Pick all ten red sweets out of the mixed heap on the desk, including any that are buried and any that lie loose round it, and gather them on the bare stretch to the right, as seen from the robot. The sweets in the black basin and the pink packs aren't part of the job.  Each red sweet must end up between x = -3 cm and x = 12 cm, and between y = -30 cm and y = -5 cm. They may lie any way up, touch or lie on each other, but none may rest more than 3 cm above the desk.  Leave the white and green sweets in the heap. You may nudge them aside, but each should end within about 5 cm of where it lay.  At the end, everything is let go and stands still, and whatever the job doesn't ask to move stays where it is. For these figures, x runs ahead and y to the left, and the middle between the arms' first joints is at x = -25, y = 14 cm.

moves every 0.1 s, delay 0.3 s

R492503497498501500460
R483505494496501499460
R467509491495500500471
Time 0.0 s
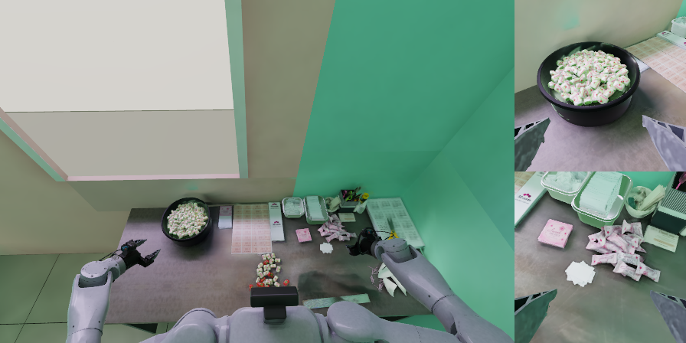C550 R609755362480582554592496540082e628666258 L386753358540557571587501450082e393692246

R457511488495501500490
R445515484494501500500
R437518480494500500500
R433519479493500500500
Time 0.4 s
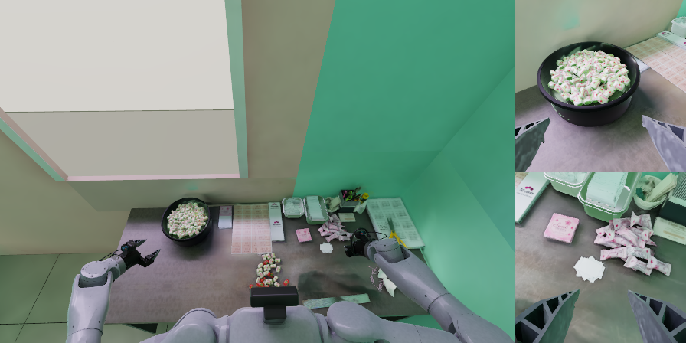C550 R601758359483585549593497537041e628668260 L386753358540557571587501450082e393692246

R433519478492500500500
R432519479492500500500
R432519479491500500500
R430519479491500500500
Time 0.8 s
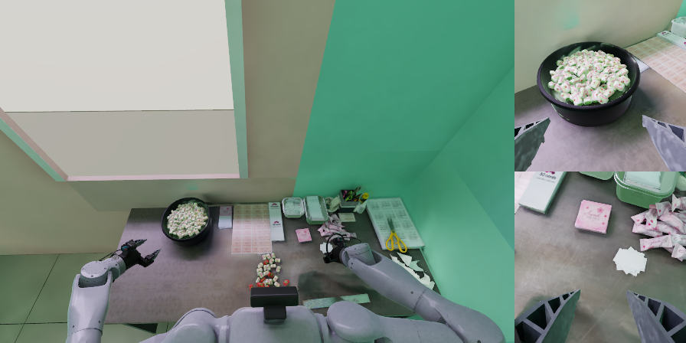C550 R579765352487590542594498533040e629675268 L386753358540557571587501450082e393692246

R430518479492500500500
R429518478492500501500
R429518478491500501500
R431518479491501500500
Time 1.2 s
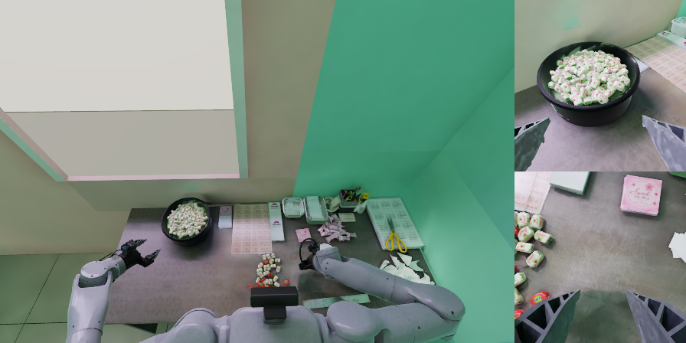C550 R555772344492595531596499529040e626692285 L386753358540557571587501450082e393692246

R431518479492501500500
R430515478492501499500
R431513477492501499500e434519545
R436510480493500500500e439505541
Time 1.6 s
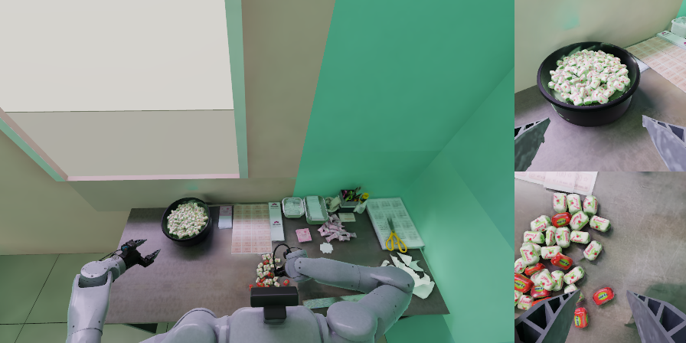C550 R530780336494598520597500525040e610711305 L386753358540557571587501450082e393692246

R447506487495500498500
R459505490495501498500
R467504491495501499500
R479503494496501498500e474489516
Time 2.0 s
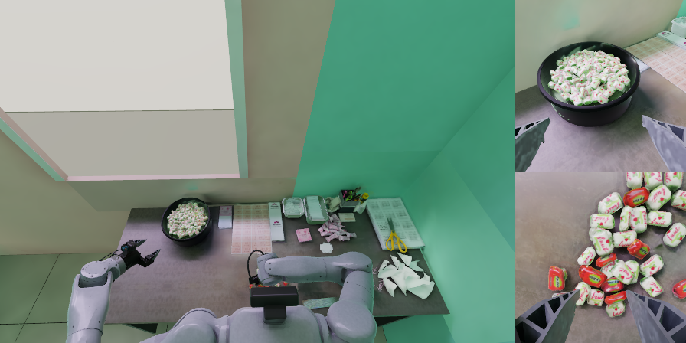C550 R506786327497600508598501522040e587719320 L386753358540557571587501450082e393692246

R486502496496501498500e480484516
R493500502
R497499503
hold
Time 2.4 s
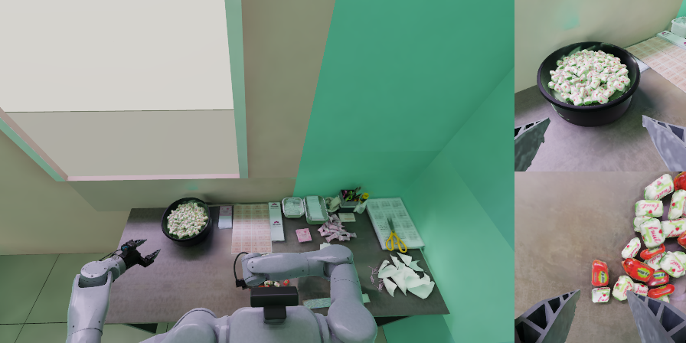C550 R494787323500600500598500520040e574718326 L386753358540557571587501450082e393692246

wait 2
R501509500500500500492
R501517500500500500492
R502520499e497492505
R502519499e496487509
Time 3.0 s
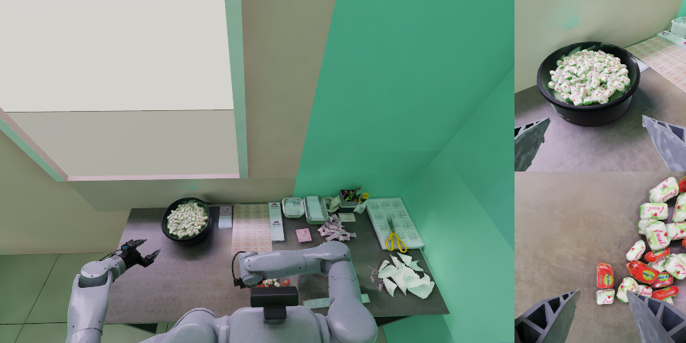C550 R493788324500600500598500519039e571716328 L386753358540557571587501450082e393692246

R503514503
R501511502
R500507501e495491506
R500505500e495488508
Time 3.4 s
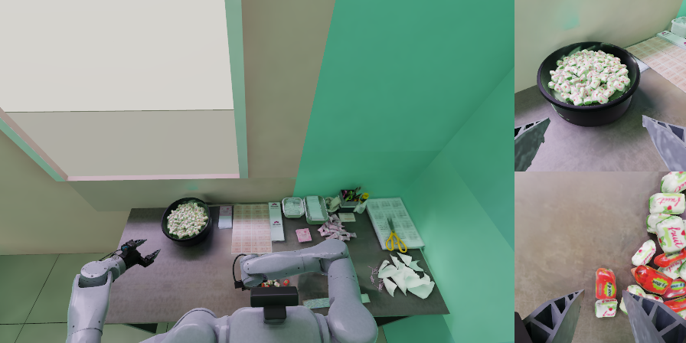C550 R493795323500600499598500519033e570714330 L386753358540557571587501450082e393692246

R501502503502499500468
R500500501501499500468
R500500500500499500482
R499500500500499500484
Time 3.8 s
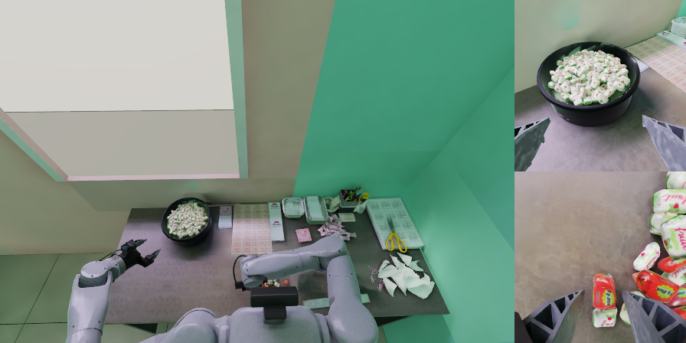C550 R494798324500600500598500519026e569712331 L386753358540557571587501450082e393692246

R500500499500500500484
R500500500500500500484
R500493500
R500487500
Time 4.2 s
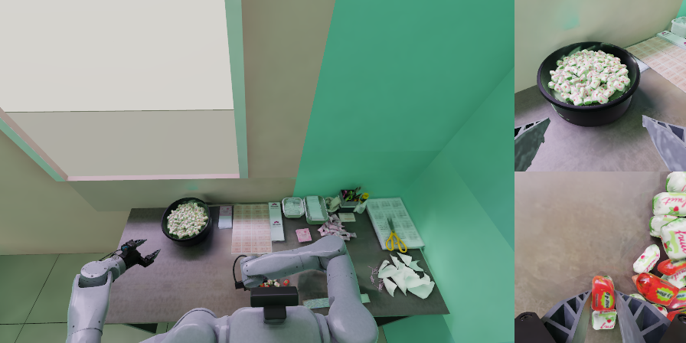C550 R493798324500600500598500520018e569711332 L386753358540557571587501450082e393692246

R499481501
R500480501e499478510
R500487501e498481509
R500495504
hold
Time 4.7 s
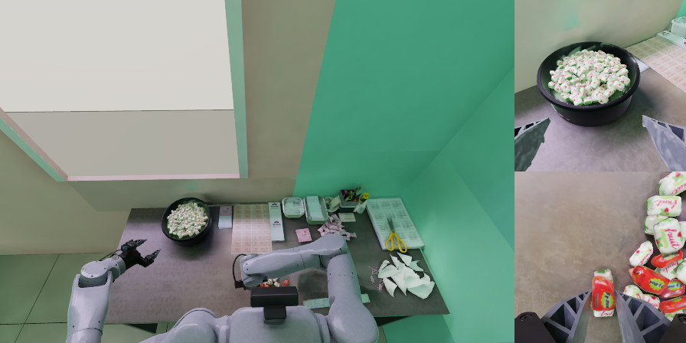C550 R494793323500600499598500520018e569709333 L386753358540557571587501450082e393692246

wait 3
R509500501500497500490
R519500502500494500490
R535500505500492500490
R545500506500491500490e538477498
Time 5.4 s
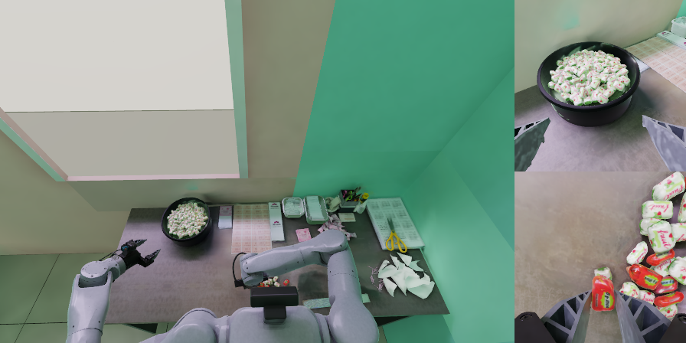C550 R494791324500600500598500521018e570704334 L386753358540557571587501450082e393692246

R557500508500490499490e547473492
R563499511501489499490
R566499510501490499490
R566499509500490499490
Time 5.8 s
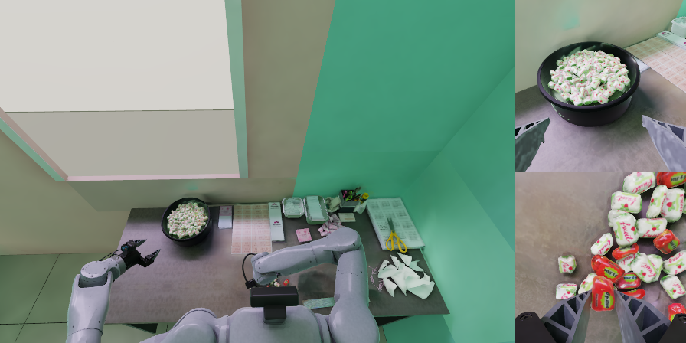C550 R507791324499600499594501534018e581699333 L386753358540557571587501450082e393692246

R565499508500489499490
R566499509500489499490
R566499508500490499490
R566499508500491500490
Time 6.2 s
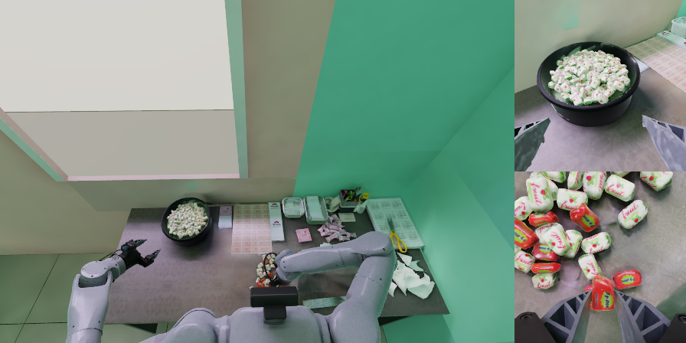C550 R532791328500600500585500552018e602690324 L386753358540557571587501450082e393692246

R553507505500492500490
R541516504500494499490
R523520502500494499490
R511520499499494499490
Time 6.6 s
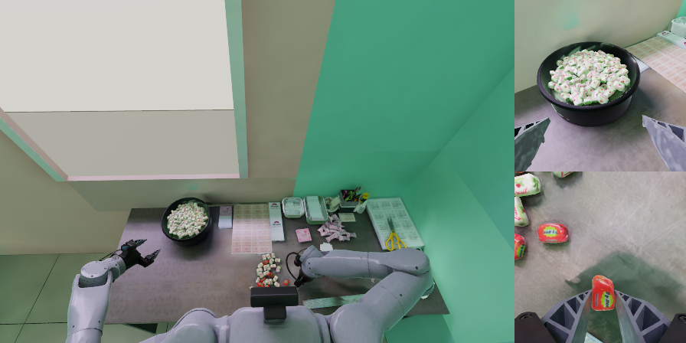C550 R556791331499600500574500567018e618684308 L386753358540557571587501450082e393692246

R503514498499496499490e492497513
R501509499e493495513
R501503503501500499523
R501501503501500500523
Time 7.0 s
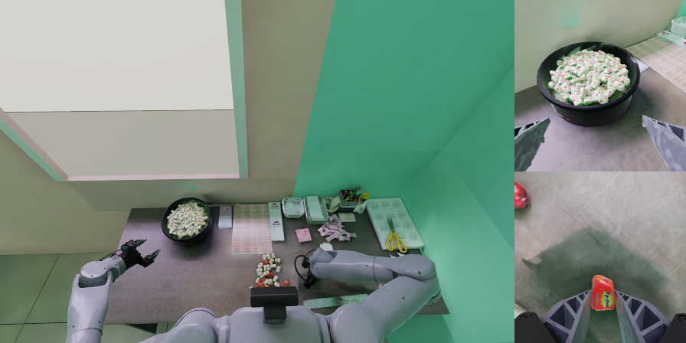C550 R564798331500600500568500574018e620685304 L386753358540557571587501450082e393692246

R501500501500500500517
Re498496503
R502500501
R501500502
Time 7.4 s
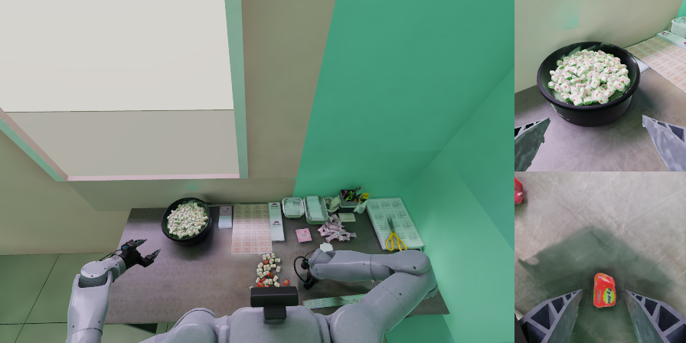C550 R564800331500600500567500574037e618684307 L386753358540557571587501450082e393692246

hold
hold
hold
hold
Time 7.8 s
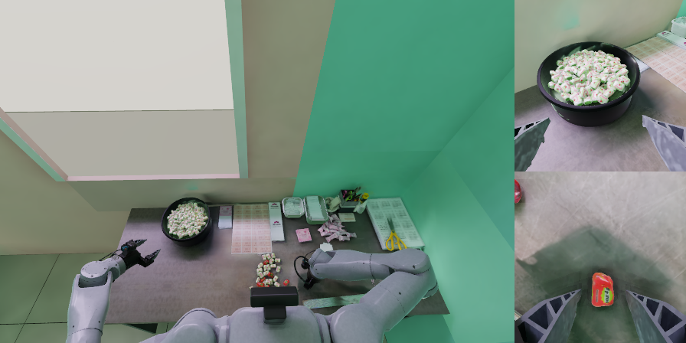C550 R564800332500600500567500574038e618683308 L386753358540557571587501450082e393692246

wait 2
R500491500
R499483500
R485479499500497500500
R471478499501493501500
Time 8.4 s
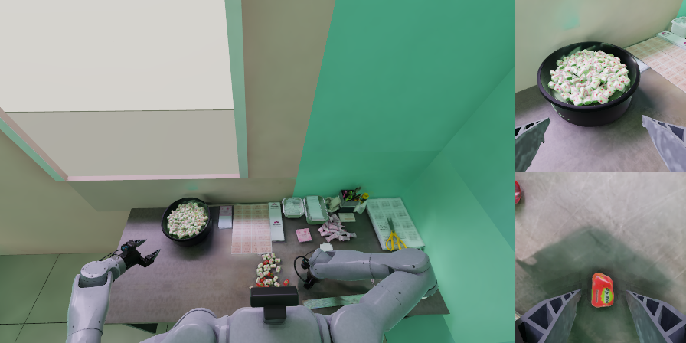C550 R564799332500600500567500574038e618682308 L386753358540557571587501450082e393692246

R452486498501489501500e472491537
R442495496500487500500e457495550
R437499495500483500500
R436500495500483500500
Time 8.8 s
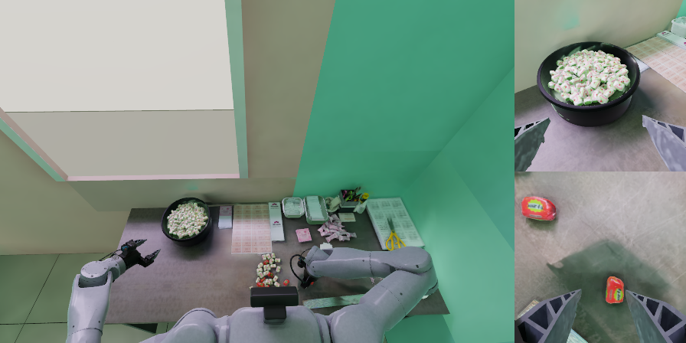C550 R557792331500600500564500577038e615680311 L386753358540557571587501450082e393692246

R436501494500483500500
R436501494500483500500e436501534
R443501494500483500500e439497526
R450499496501483500500
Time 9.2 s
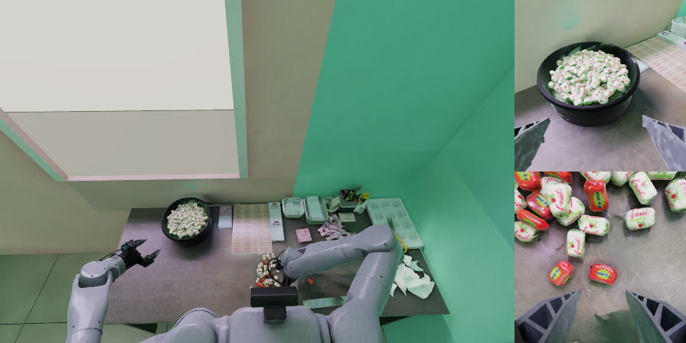C550 R533791330500600500547500588038e597681328 L386753358540557571587501450082e393692246

R461499497501485500500
R469500497500486501500e461490508
R480501497500489501500e467484505
R488499502502490499500
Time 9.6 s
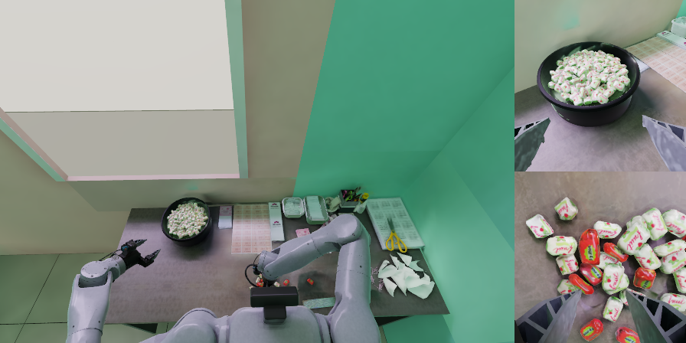C550 R512791328501600500526500596038e575681338 L386753358540557571587501450082e393692246

R494499501501494499500
R497500500
hold
hold
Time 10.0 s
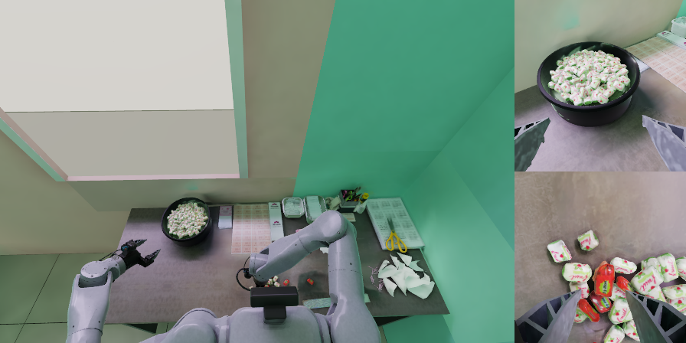C550 R504792327500600500512500599038e564678340 L386753358540557571587501450082e393692246

hold
R500504501500500500493
R500509501500499500493
R501510499e488496500
R501508498e486492500
R501506501
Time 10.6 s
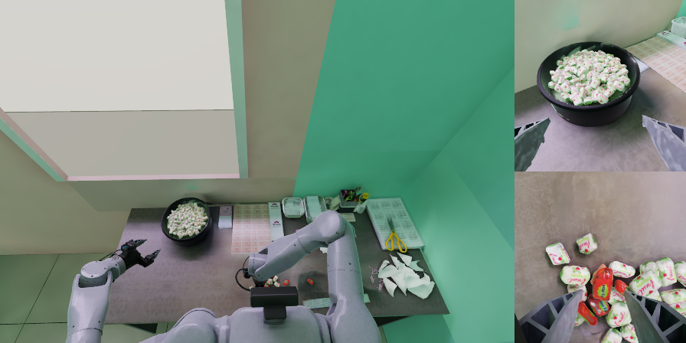C550 R504792328500600501511499599034e563678340 L386753358540557571587501450082e393692246

R500506501
R500505500
R500505499e491496500
R500505499e490495500
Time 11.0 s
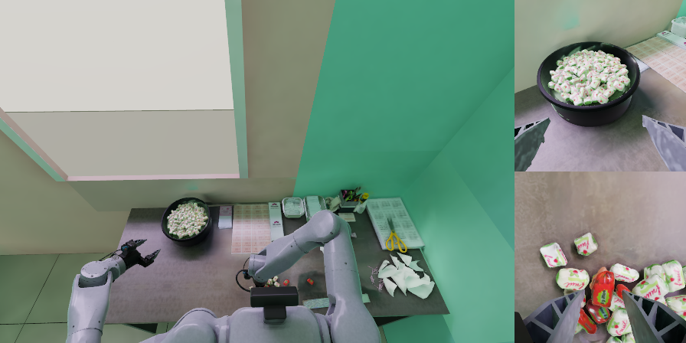C550 R504796328500600500510500599032e559677340 L386753358540557571587501450082e393692246

R501504501
R501503500
R501502500
R500502499500500500468
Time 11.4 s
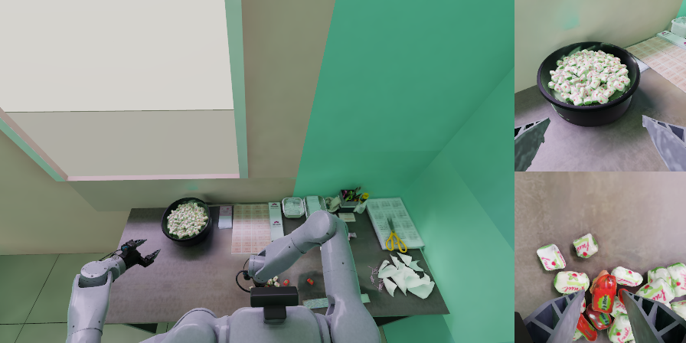C550 R504798327500600500510500599032e557676340 L386753358540557571587501450082e393692246

R500501499500500500468
R500500499500500500482
R500500500500500500482
R500501500500500500482
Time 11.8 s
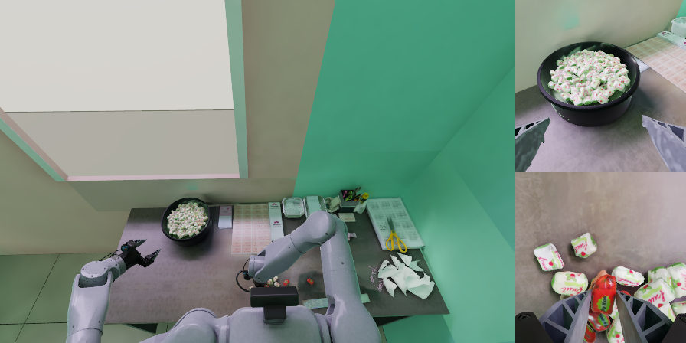C550 R504798328500600500510500599019e556677340 L386753358540557571587501450082e393692246

R500494499
R500488499
R500482500e500481499
R500480502e500478498
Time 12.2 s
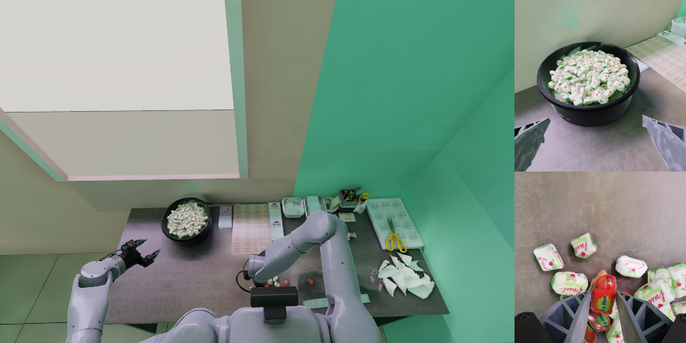C550 R504798327500600500510500599019e556676340 L386753358540557571587501450082e393692246

R500487502
R500495500
hold
hold
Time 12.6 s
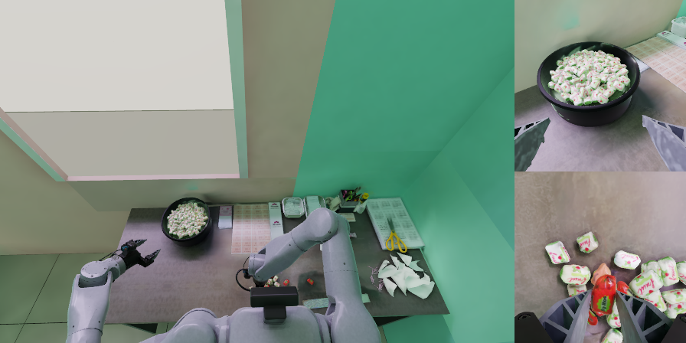C550 R504792328500600501510499599019e557671340 L386753358540557571587501450082e393692246

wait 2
R510499502
R519499505
R535500510
R544500512
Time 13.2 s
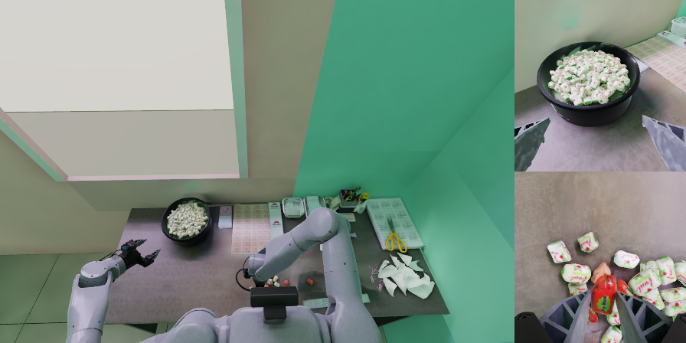C550 R504791327500600500510500600019e558669339 L386753358540557571587501450082e393692246

R556500514500500500490
R562500516
R566499517
R565499517
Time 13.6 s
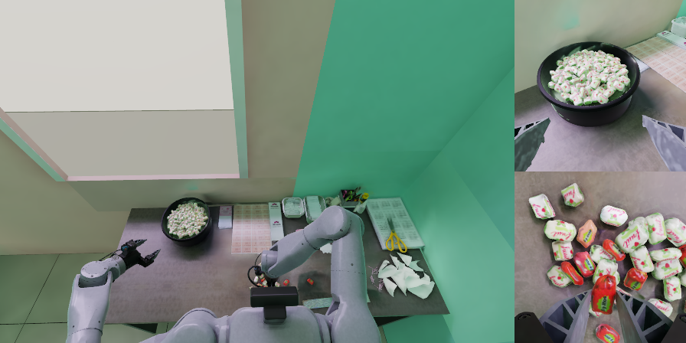C550 R518791331500600500508500600019e568666338 L386753358540557571587501450082e393692246

R564499517500501499490e543489480
R565499517e541491479
R552506515500502500490
R542512513
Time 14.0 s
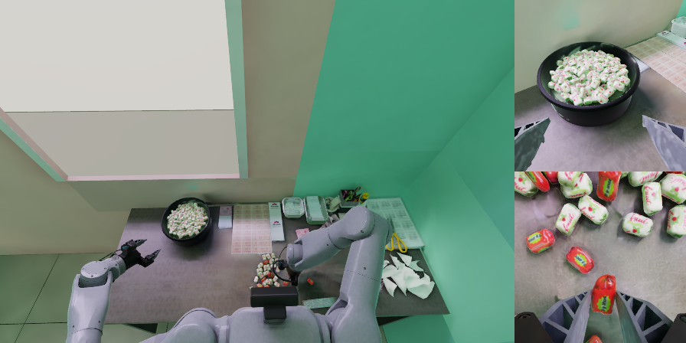C550 R544791337500600500506500600019e583660333 L386753358540557571587501450082e393692246

R523517507
R511520502500500500490
R502516499
R501510500
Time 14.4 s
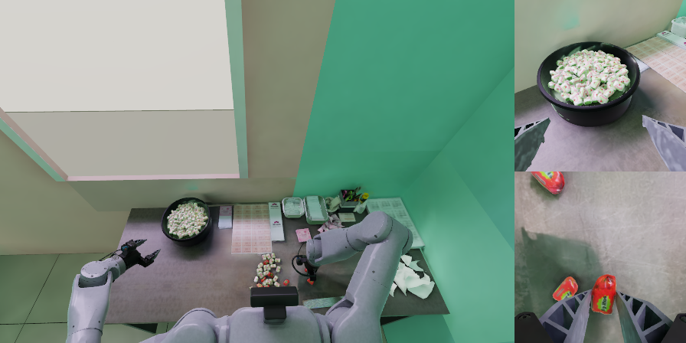C550 R563794342500600500507500600019e593659328 L386753358540557571587501450082e393692246

R499504501500500500521
R500502501501500500521
R500501501501500500516
hold
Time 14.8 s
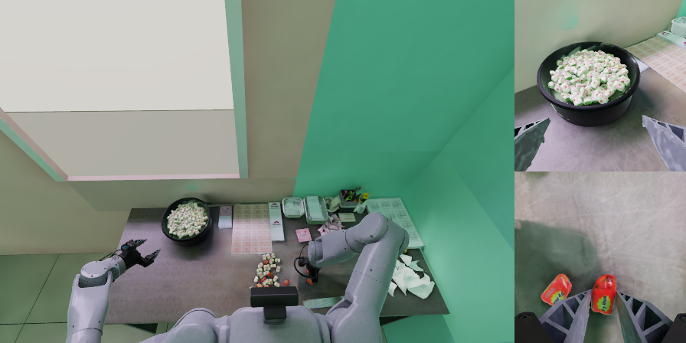C550 R564799342500600500507500600021e593663329 L386753358540557571587501450082e393692246

hold
hold
R500493500
R499485500
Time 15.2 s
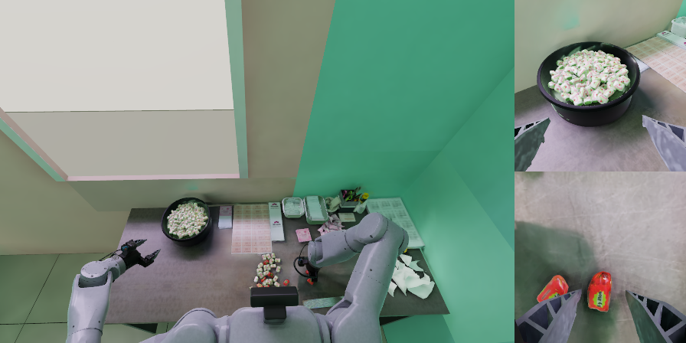C550 R564800343500600501507499600038e593663329 L386753358540557571587501450082e393692246

R489479497500493500500
R479477492500486500500
R464486486500480500500
R453495483500477500500
R454499481500475500500
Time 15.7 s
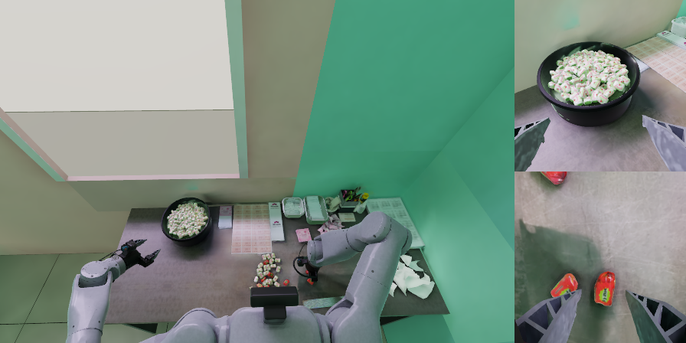C550 R562794341500600500501500600038e592659329 L386753358540557571587501450082e393692246

R460500482500474500500e468504513
R469501487500474500500e472503509
R475501489499476500500
R484500492500480499500
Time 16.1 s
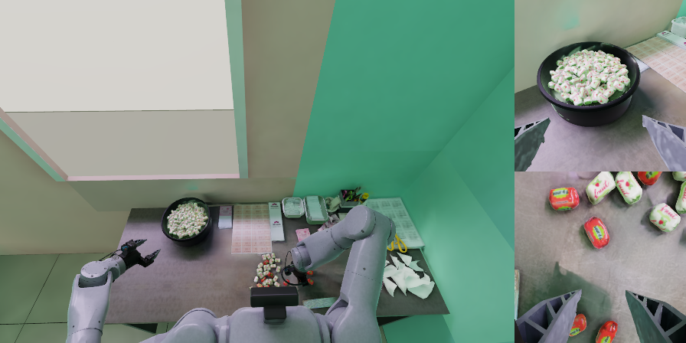C550 R545791335500600500469499595038e581657333 L386753358540557571587501450082e393692246

R489500495500482500500
R494500497500490500500
hold
hold
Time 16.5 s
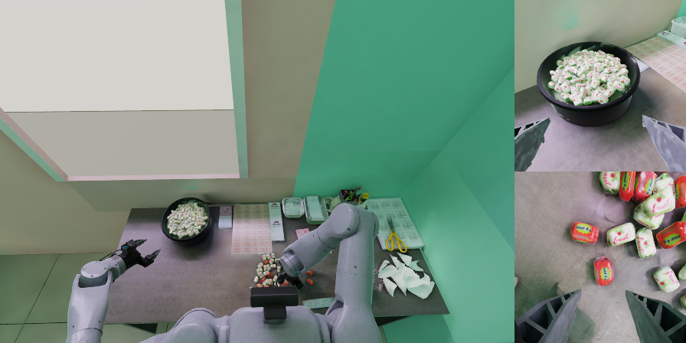C550 R536792331499600500440500580038e571657335 L386753358540557571587501450082e393692246

hold
hold
R500504501500499500506
R500508501500498500506
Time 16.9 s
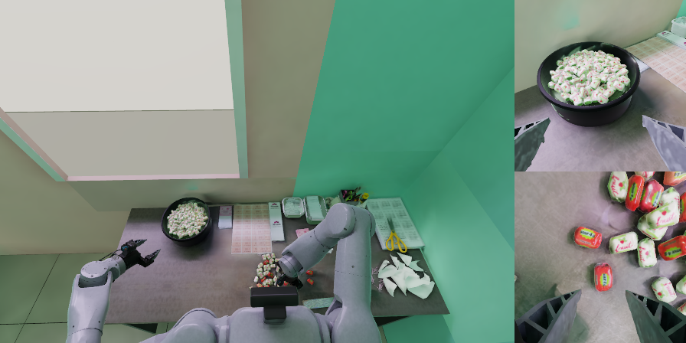C550 R535792331500600500436500577038e568657336 L386753358540557571587501450082e393692246

R501512501500498500492
R501514500500499500490
R500514500500500500494
R500513500
R501511501
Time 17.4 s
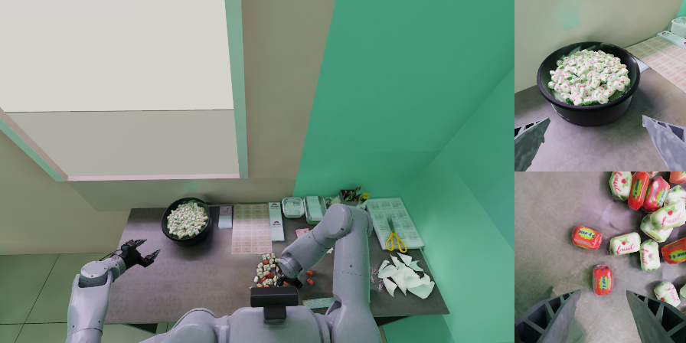C550 R535795331500600500434500576037e567659337 L386753358540557571587501450082e393692246

R501509501
R500506501
R500504501
R501503501500500500466
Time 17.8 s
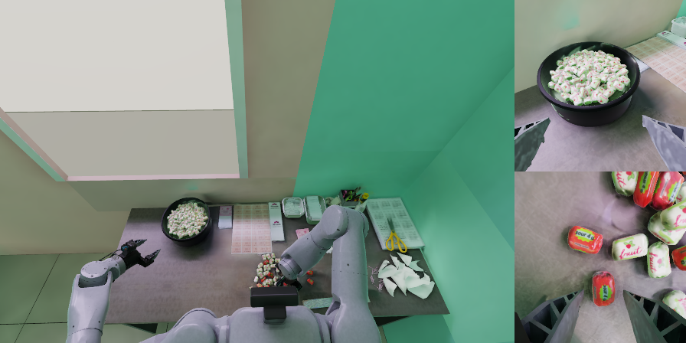C550 R535799331499600500435500576034e566663338 L386753358540557571587501450082e393692246

R501502501500500500466
R500501501500500500481
R500501501500500500482
R500501501500500500482
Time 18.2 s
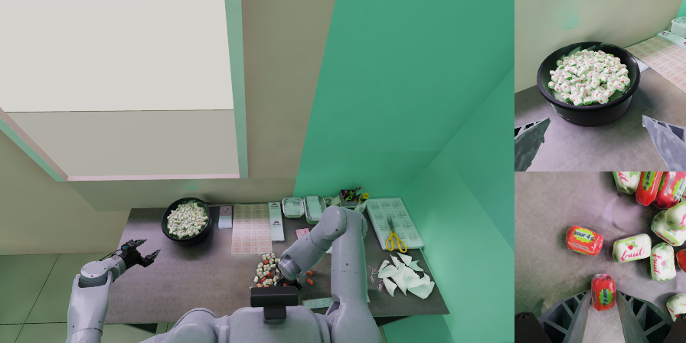C550 R535801330500600500435500576020e566664338 L386753358540557571587501450082e393692246

R500494501
R500487501
R500481501
R499479501
R499487501
R499495500
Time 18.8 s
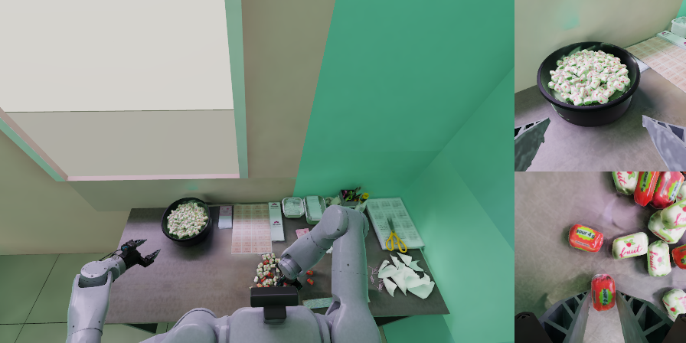C550 R535798331500600500434500575020e567662338 L386753358540557571587501450082e393692246

hold
hold
hold
hold
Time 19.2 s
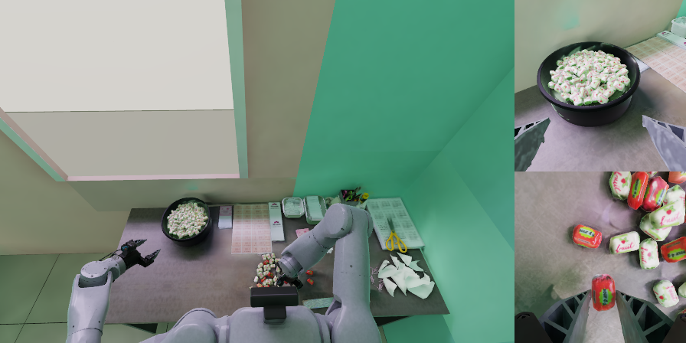C550 R535793331500600500434500575020e568658336 L386753358540557571587501450082e393692246

R508500506500507500490
R516500512500513500490
R528500523501520499490
R535500530501523500490
R545500537501525500490
R551500540500527500490
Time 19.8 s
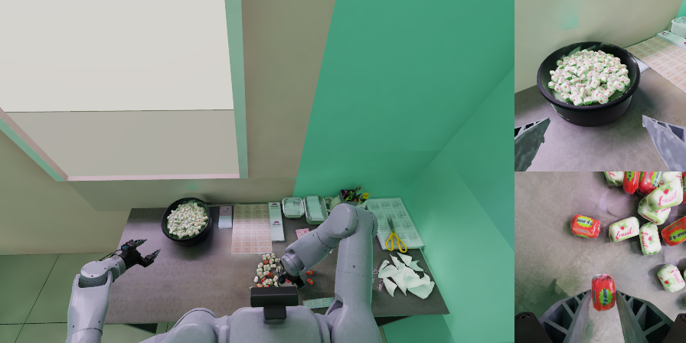C550 R539793333500600499444500583020e572658335 L386753358540557571587501450082e393692246

R544504536501527500490
R536508530501526499490e529515491
R521515516500521499490e521521496
R510519508500518501490
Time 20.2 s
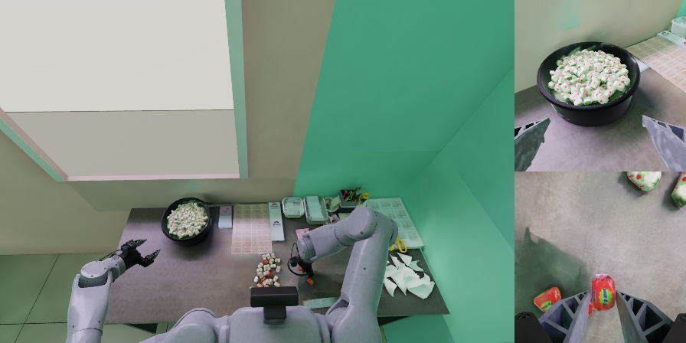C550 R558794349499600500482500598020e586660331 L386753358540557571587501450082e393692246

R503515501500509501490
R503509500
R501504500500500499521
R501502501500500499521
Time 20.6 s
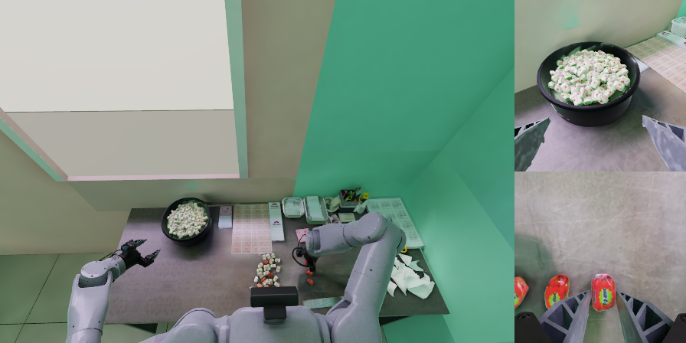C550 R564799353500600500505500600020e592665330 L386753358540557571587501450082e393692246

R500501502500500500516
hold
hold
hold
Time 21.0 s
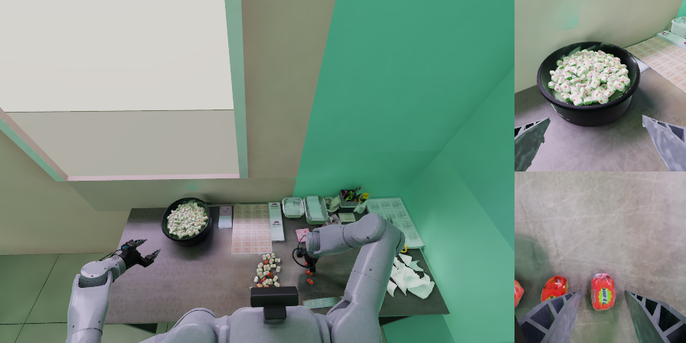C550 R564800353500600500506500600038e592667330 L386753358540557571587501450082e393692246

hold
R500491500
R499482500
R487477496501502500500
R474477492501505500500
R454486487500505501500
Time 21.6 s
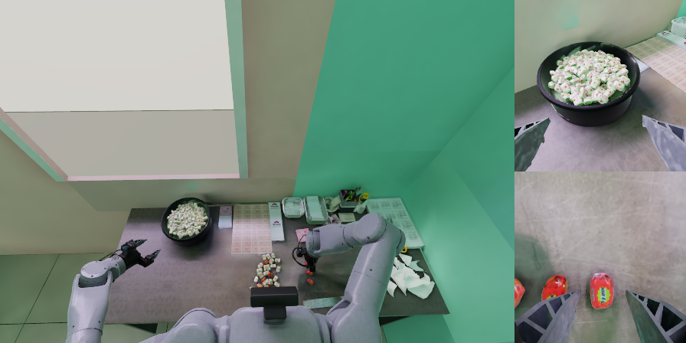C550 R564798353500600500506500600039e592666330 L386753358540557571587501450082e393692246

R443495485500506500500
R437500480499506500500
R437501478499506501500e479524514
R445502480499506501500e478522512
